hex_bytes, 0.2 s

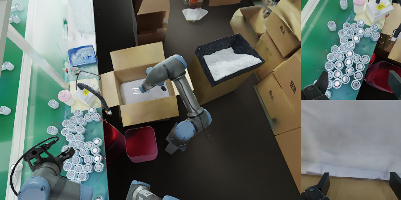R 144 1607 811, 48 88 -6, -21 18 96, 87. L -395 810 73, -27 87 41, 83 0 56, 87. Camera 1359, 0 92 38, 100 0 0

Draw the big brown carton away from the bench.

7B67FC80F80080080000F800800800800800800010
